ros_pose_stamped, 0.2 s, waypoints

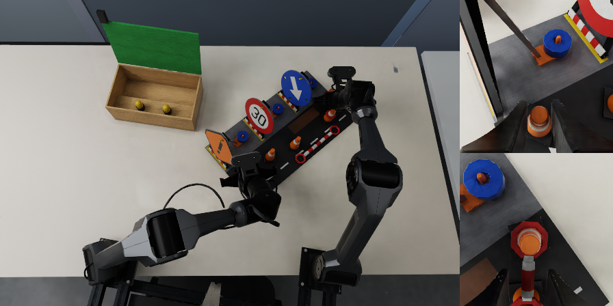R 522 -349 51, 34 2 -94, 6 -100 0, 30. L 293 -60 67, 68 18 -71, 26 -97 0, 21. Camera 43 -14 970, 30 0 -95, 4 -100 1
right_pose: {position: {x: 0.5225, y: -0.3485, z: 0.0508}, orientation: {x: -0.985, y: -0.027, z: -0.172, w: 0.007}}
right_gripper: {position: 0.0303}
left_pose: {position: {x: 0.2929, y: -0.0601, z: 0.0671}, orientation: {x: -0.916, y: -0.121, z: -0.379, w: 0.051}}
left_gripper: {position: 0.0208}

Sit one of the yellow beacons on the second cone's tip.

right_pose: {position: {x: 0.5225, y: -0.3484, z: 0.0508}, orientation: {x: -0.985, y: -0.027, z: -0.172, w: 0.007}}
right_gripper: {position: 0.0309}
left_pose: {position: {x: 0.2792, y: -0.0639, z: 0.0843}, orientation: {x: -0.914, y: -0.125, z: -0.384, w: 0.038}}
left_gripper: {position: 0.0197}
